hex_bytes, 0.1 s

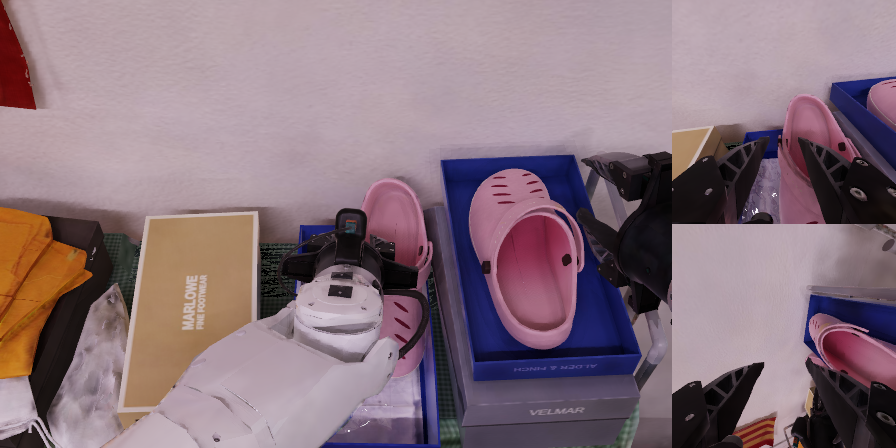R 238 545 472, -28 37 89, 7 93 -36, 60. L 25 729 553, 10 51 85, 99 1 -12, 43. Camera 861, 0 78 62, 100 0 0

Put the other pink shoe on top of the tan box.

80080080080080080051B7F47F5878800800800839
